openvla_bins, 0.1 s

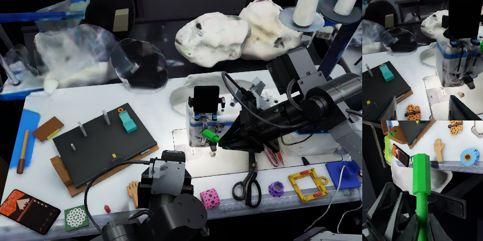R 92 45 601, -73 38 56, 68 47 57, 9. L -28 92 616, 2 -63 77, 100 6 3, 47. Camera 820, 0 -58 -81

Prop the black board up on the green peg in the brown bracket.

128 128 128 128 128 128 0 123 129 128 120 135 118 122
